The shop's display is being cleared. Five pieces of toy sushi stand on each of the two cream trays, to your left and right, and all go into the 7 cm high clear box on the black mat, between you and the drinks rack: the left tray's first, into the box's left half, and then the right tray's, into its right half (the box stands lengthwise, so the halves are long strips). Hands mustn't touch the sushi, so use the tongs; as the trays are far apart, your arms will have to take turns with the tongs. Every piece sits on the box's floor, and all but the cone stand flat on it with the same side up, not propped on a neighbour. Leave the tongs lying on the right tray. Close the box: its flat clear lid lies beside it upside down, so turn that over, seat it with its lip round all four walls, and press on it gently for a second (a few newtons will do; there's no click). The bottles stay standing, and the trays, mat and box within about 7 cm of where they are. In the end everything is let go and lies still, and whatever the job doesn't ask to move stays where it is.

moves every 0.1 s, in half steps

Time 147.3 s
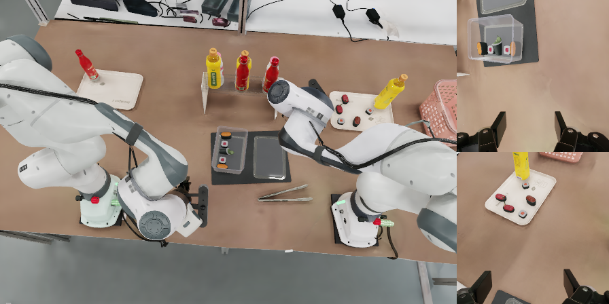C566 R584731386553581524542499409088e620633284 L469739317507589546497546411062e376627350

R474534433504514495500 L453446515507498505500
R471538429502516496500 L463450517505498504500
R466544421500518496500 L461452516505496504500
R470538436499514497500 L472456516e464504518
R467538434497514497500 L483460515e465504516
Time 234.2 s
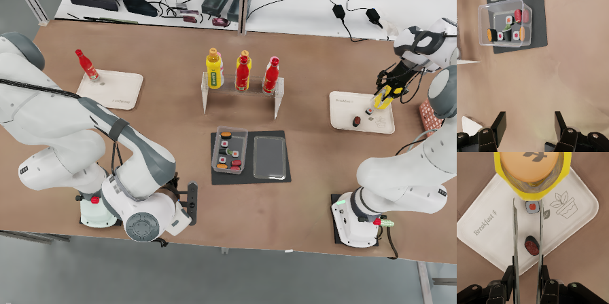C566 R670755429478596484566503425038e647632342 L459731318502587550496550413062e370628353

R515494491495484496500
R514494493495488496500
R514494493495488496500
R514496493495488496500
R512496496497490497500
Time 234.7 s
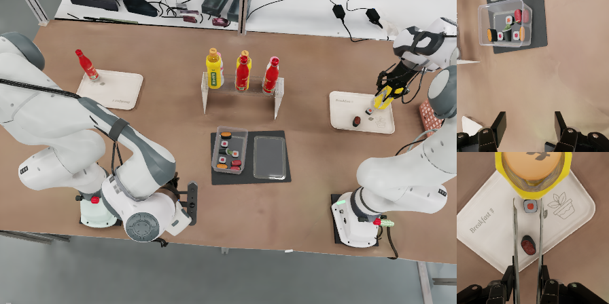C566 R671755428480596482569501428038e647632342 L459731318502587550496550413062e370628353

R509496499
R508498501
R506500500
R504502500
R504502502
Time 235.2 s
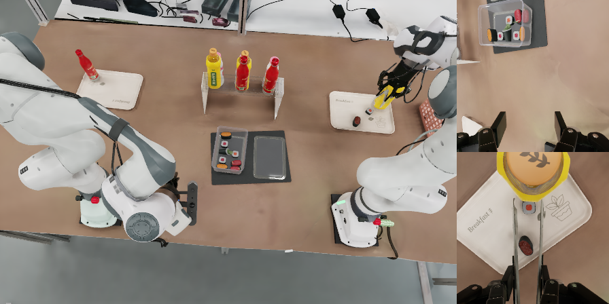C566 R672754428481596481571500429038e647632342 L459731318502587550496550413062e370628353

hold
hold
R499504502
R499504502
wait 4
R499516502499502502500
R499528502
R498540504497504503500
R500548506
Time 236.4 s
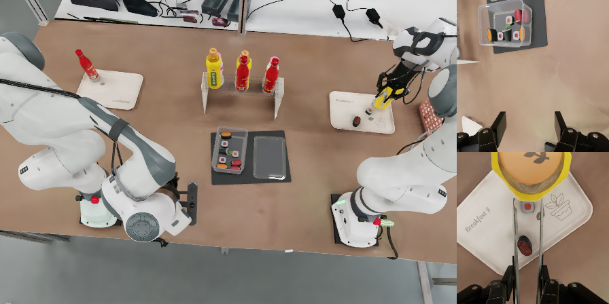C566 R671757427480596480571500429038e648632343 L459731318502587550496550413062e370628353

R501550509
R500548511501504503500
R501542509
R501536509
R501532509
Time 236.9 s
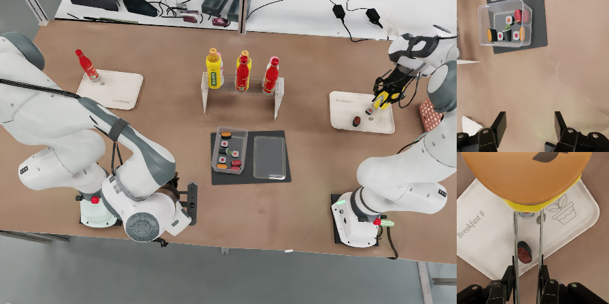C566 R672764427479595478570499429038e650634347 L459731318502587550496550413062e370628353

R499530508
R499522508
R498514506
R498508506
R498504506
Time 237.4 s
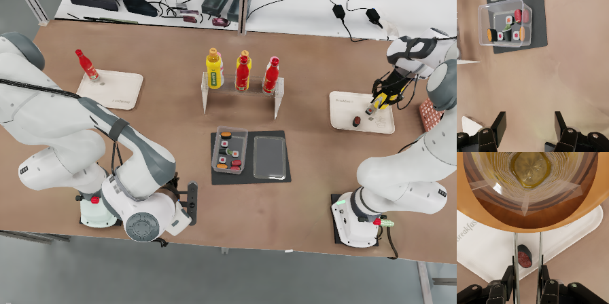C566 R672767427479595478570499429038e651635349 L459731318502587550496550413062e370628353

R498504506
R498504506
R496504505502502501462
R495504502501502503462
R496504500501502503462
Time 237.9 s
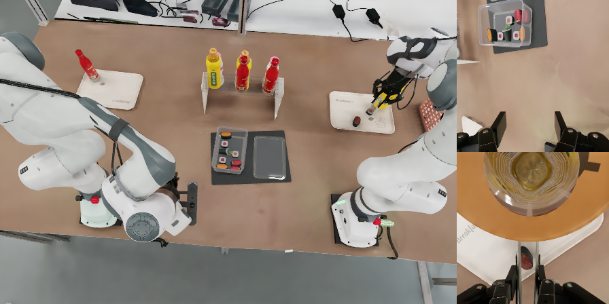C566 R672767428479596479570500429030e651635349 L459731318502587550496550413062e370628353

R496504500501502503470
R496504500501502503470
R496502498499502502470
R497502497
R499502497
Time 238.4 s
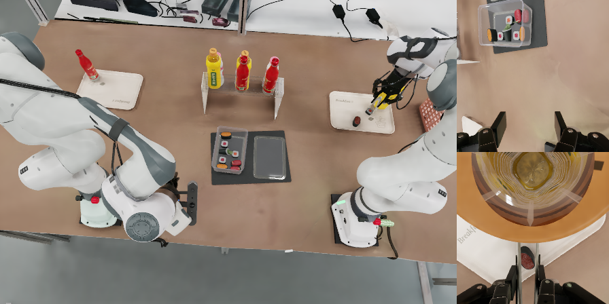C566 R672767428478596480569500428030e651635349 L459731318502587550496550413062e370628353

R499502497
R499502497
R499478497
R499454497
R499420497
R499388497
R497362497501496498490
R493348491
